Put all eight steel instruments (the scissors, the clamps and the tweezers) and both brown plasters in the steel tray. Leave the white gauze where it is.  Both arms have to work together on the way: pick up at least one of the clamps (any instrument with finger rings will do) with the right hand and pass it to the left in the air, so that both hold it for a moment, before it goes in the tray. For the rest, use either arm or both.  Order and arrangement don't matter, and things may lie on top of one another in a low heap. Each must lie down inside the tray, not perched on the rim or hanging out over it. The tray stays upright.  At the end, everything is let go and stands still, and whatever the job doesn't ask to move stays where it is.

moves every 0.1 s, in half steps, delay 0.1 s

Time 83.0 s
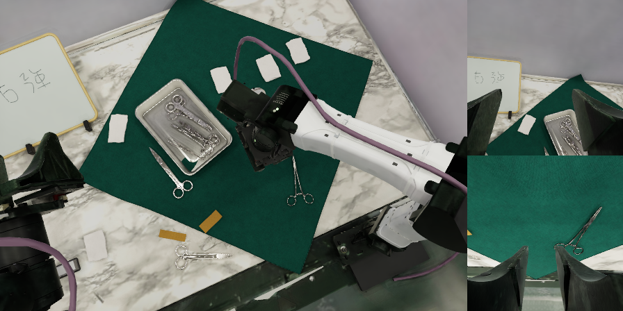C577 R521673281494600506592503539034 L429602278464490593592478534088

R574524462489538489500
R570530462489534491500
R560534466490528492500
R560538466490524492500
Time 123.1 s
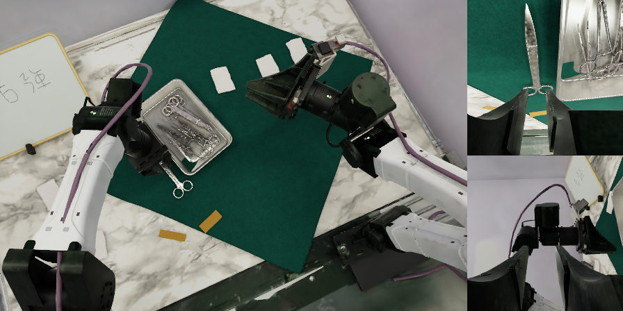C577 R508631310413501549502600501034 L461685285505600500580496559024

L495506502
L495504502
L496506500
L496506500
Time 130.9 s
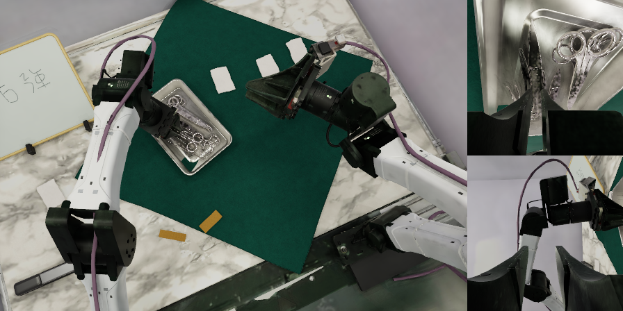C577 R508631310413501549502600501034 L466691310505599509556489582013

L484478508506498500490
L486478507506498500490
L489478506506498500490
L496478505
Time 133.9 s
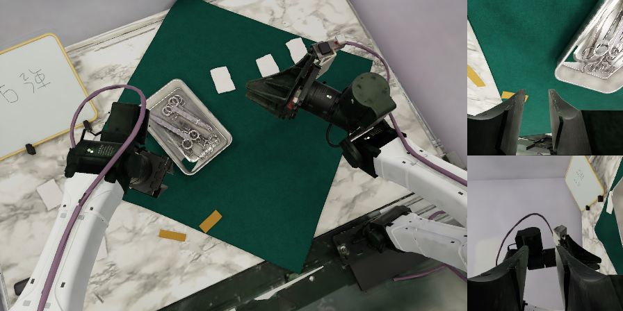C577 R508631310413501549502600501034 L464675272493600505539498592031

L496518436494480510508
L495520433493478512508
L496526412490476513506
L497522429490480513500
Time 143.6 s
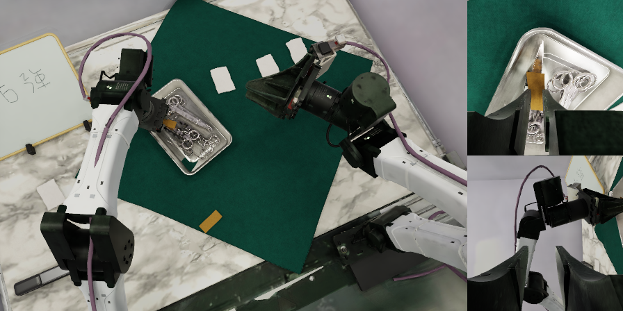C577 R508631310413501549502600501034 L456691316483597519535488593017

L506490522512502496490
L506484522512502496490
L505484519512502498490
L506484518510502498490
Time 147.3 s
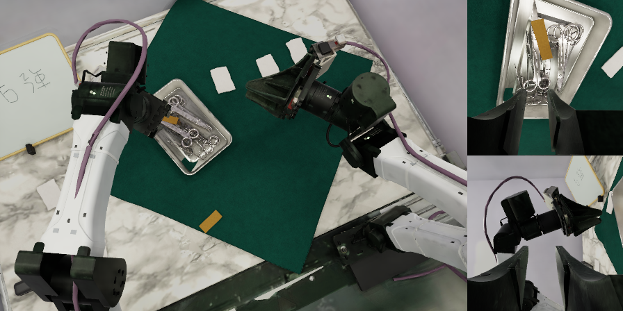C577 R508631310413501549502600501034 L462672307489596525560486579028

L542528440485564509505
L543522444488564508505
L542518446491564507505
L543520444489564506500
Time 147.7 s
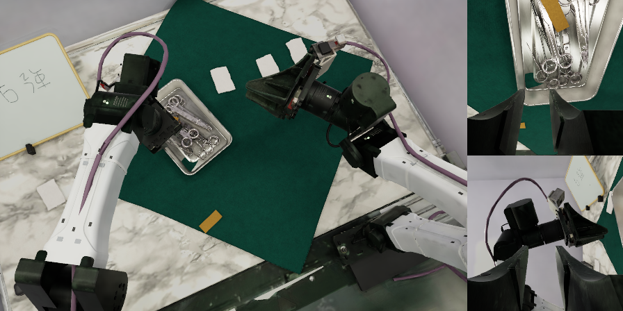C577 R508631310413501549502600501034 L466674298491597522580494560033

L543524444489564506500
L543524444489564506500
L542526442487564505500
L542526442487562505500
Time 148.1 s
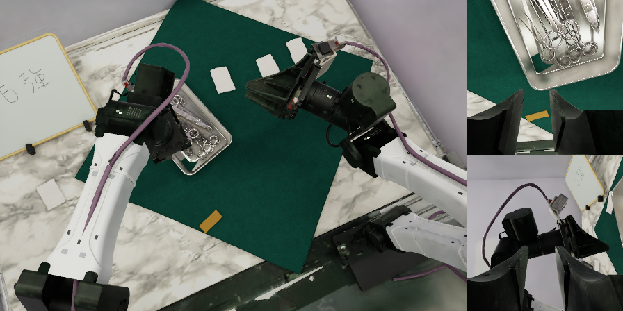C577 R508631310413501549502600501034 L471674290495598519594498535034

L540524441487562505505
L539526438486562507505
L538526436486562507505
L537526433484562506500
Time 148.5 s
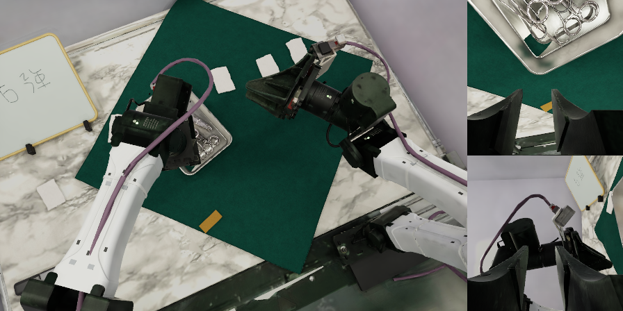C577 R508631310413501549502600501034 L476674283497598518600502507038

L536526430484562508500
L534524430482562508500
L533524427481562509500
L532526424479562509500
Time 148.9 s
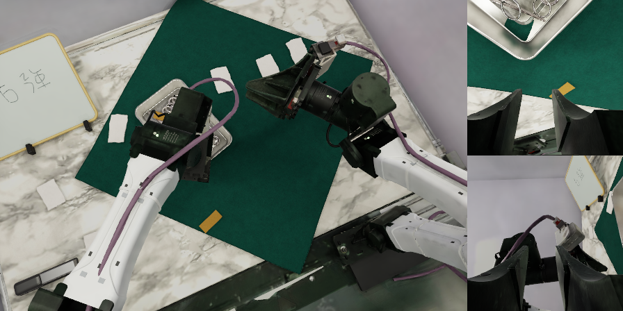C577 R508631310413501549502600501034 L481674276498599515598505479039

L530526422479562509505
L530528422479562509505
L529528421479562509505
L528530423481562509500
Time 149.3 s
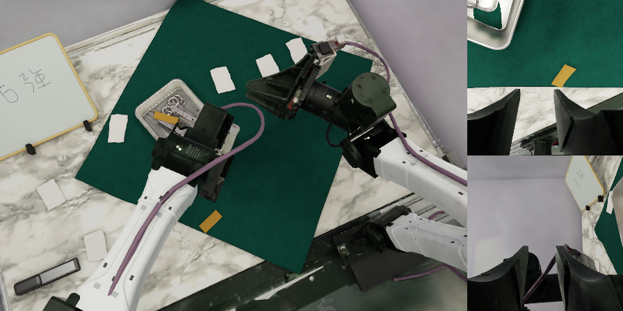C577 R508631310413501549502600501034 L485675267498599511587507452044

L527538425481556509500
L524542428481546509500
L521544435484538508500
L516542446486528507500
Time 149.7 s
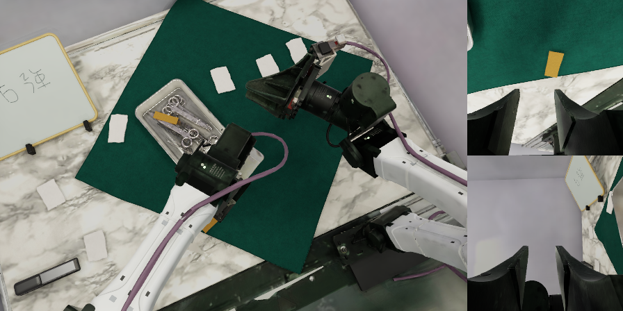C577 R508631310413501549502600501034 L489678258496600506573507432045

L511542459490518504500
L509540473493512501500
L508542482496506500500
L508542482496506500500
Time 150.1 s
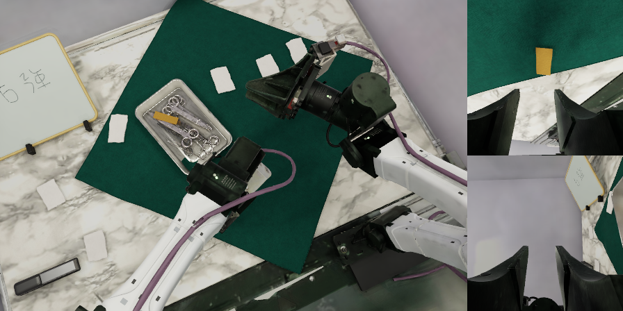C577 R508631310413501549502600501034 L489681255495600504568506427045

L510542482496504500500
L510540480493504501500
L510538480493504501500
L508534480493504501500
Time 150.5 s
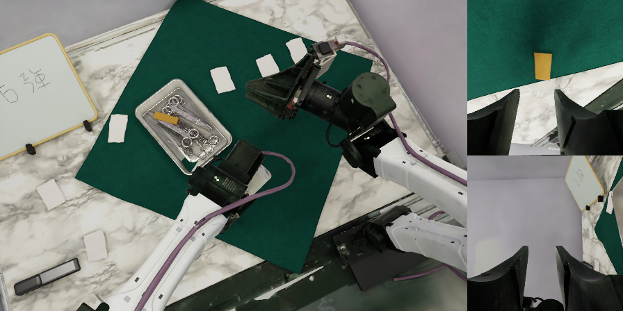C577 R508631310413501549502600501034 L490683255496600505568506427045

L507534479493504501500
L505532478492504503500
L504530480492504503500
L504528480492504503500
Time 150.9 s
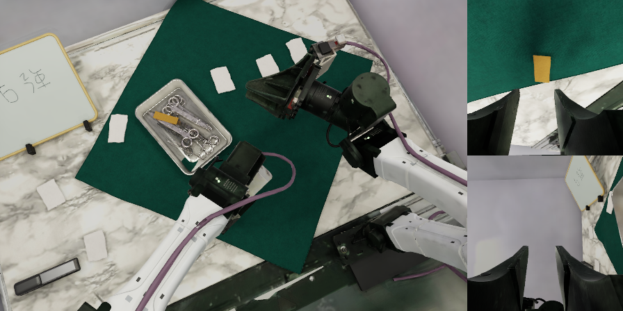C577 R508631310413501549502600501034 L490684255496600505567506426045

L504528480492502503500
L503526482493502501500
L503520488493502501500
L502514494
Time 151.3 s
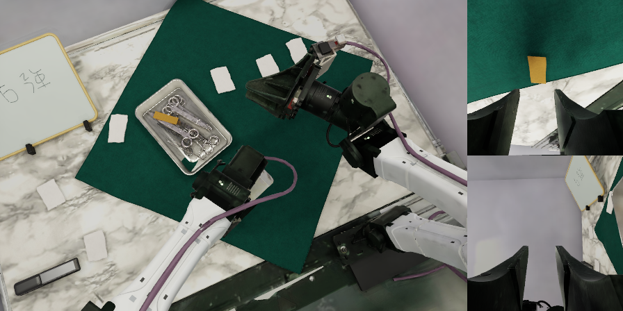C577 R508631310413501549502600501034 L491686252496600503566505425045

L501510498
L500510500
L500508500
hold
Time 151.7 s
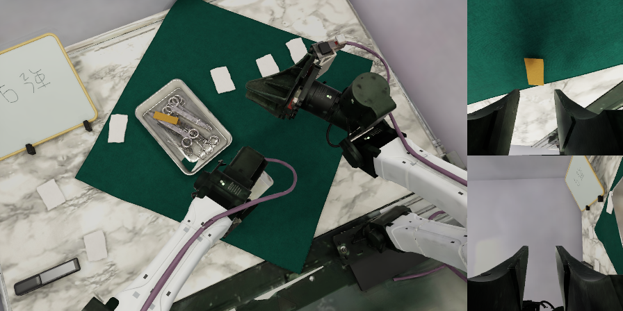C577 R508631310413501549502600501034 L491687252495600501566504425045

hold
L501496503
L501496503
L501496503
L501496503
L501496503
L501496503
L501496503
L501496503
L499496502
hold
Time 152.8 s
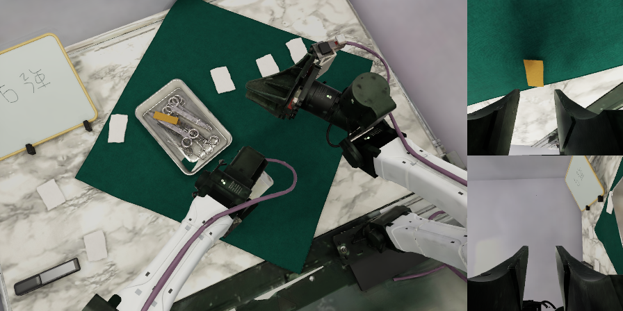C577 R508631310413501549502600501034 L491687252495600501566504425045

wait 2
L493514497
L489526495
L485534494
L484538491
L486536492
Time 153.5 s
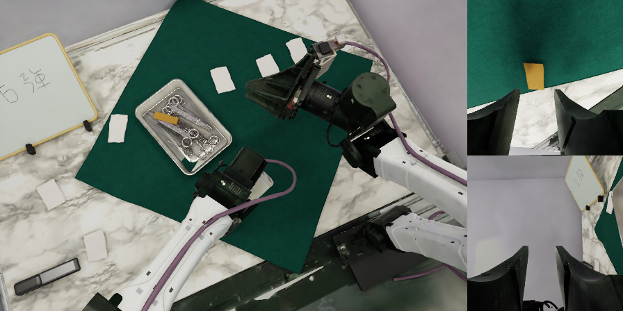C577 R508631310413501549502600501034 L490690252495600501565504424045

L488532497
L490534498
L489532495
L489534495
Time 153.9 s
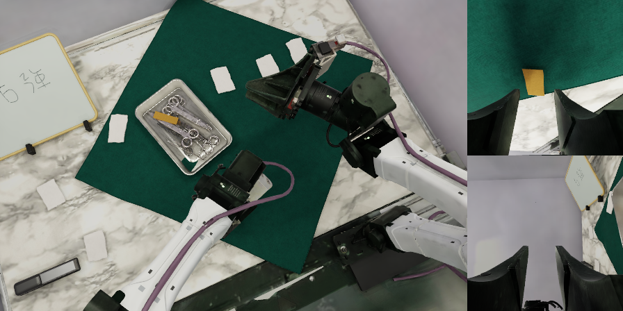C577 R508631310413501549502600501034 L491692252496600503565505424045

L488536493
L488534493
L486530492
L486524492
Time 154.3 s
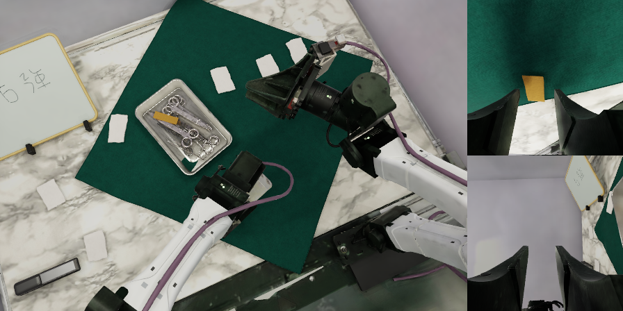C577 R508631310413501549502600501034 L491694252496600503565505424045

L486522492
L487520490
L487520490
L487516490
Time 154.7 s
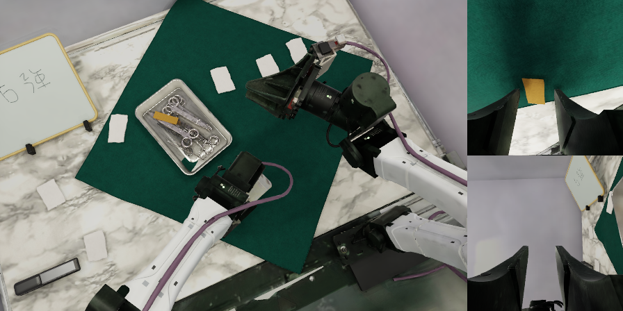C577 R508631310413501549502600501034 L490695252496600502565504424045

L492510494
L496504498
L496504498
L498504499500498500460
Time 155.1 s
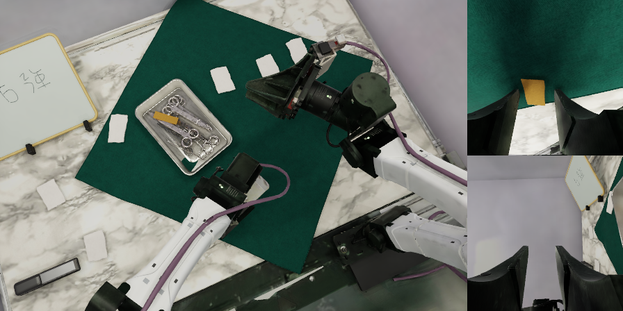C577 R508631310413501549502600501034 L489696251496600502565504424045

L498504499500498500460
L498504499500498500467
L498504499502500501480
L498504499502500501480
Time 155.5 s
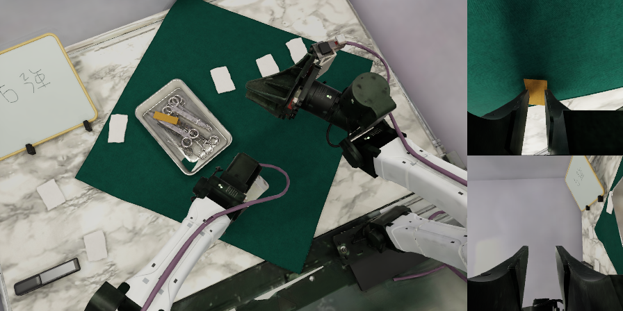C577 R508631310413501549502600501034 L489696251496600501566504425021

L498504499502500501480
L498494499
L498486499
L498468499
L497448501
L495416513501504503490
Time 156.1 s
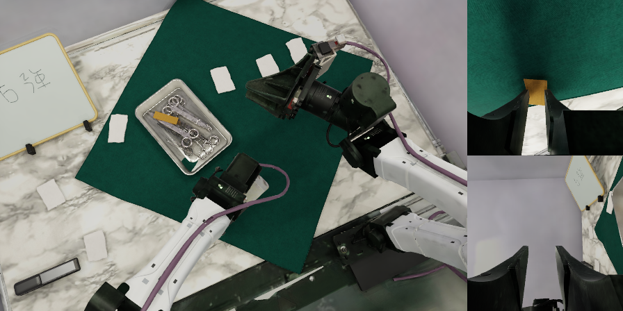C577 R508631310413501549502600501034 L489696251496600501566504425021

L493386527504508502490
L488376560511524500490
L477384577514536504490
L462412580512546507490
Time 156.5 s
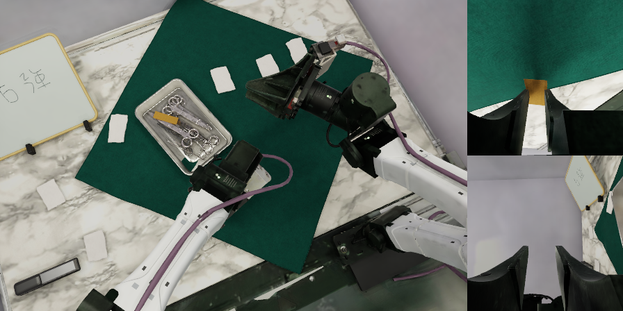C577 R508631310413501549502600501034 L489684259498600505561505421021

L459436583511552511490
L465464559506544511490
L466478562504544512490
L469476569506546511490
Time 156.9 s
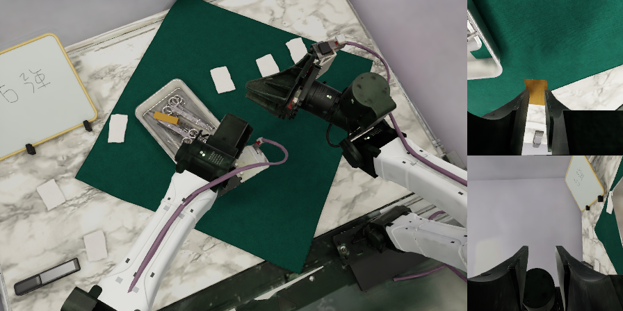C577 R508631310413501549502600501034 L483679269496600509544510411021

L479470567510540508490
L477470575512542507490
L472470577512546507490
L480470570512540507490
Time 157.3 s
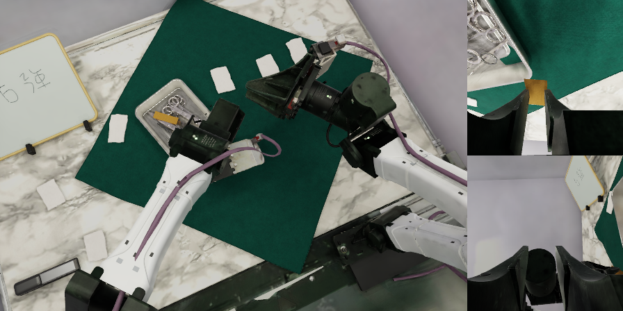C577 R508631310413501549502600501034 L480679280497599513527513405021

L475470576512542507490
L476470579512544507490
L483470571512538507490
L479470576512540507490
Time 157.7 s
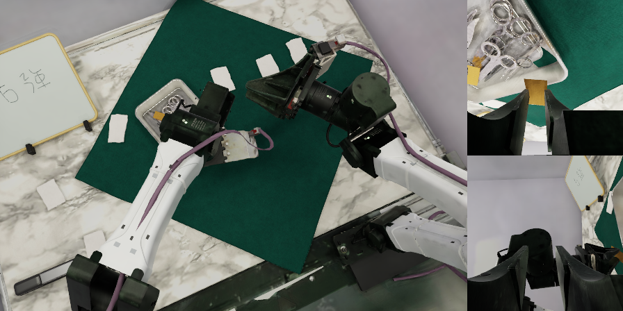C577 R508631310413501549502600501034 L476679291498598518509518402021

L475470576512544507490
L481470566510538506490
L477470571510542506490
L478472573510544506490
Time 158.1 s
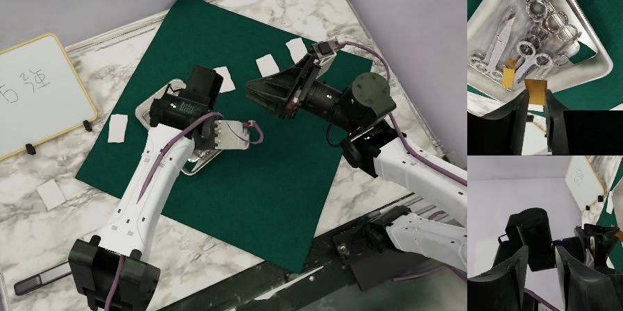C577 R508631310413501549502600501034 L472679302499598522493522403021

L487472562508540506490
L486482566511538505490
L485492567511538505490
L488492566512536503490
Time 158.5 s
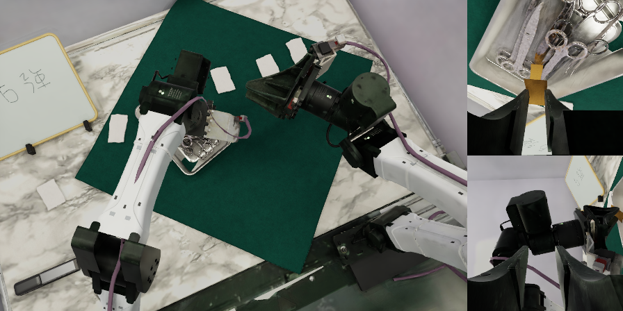C577 R508631310413501549502600501034 L468679313501596526476526406021

L492506555511528500490
L499516539507518499490
L507516529508514497490
L513518525506510496490
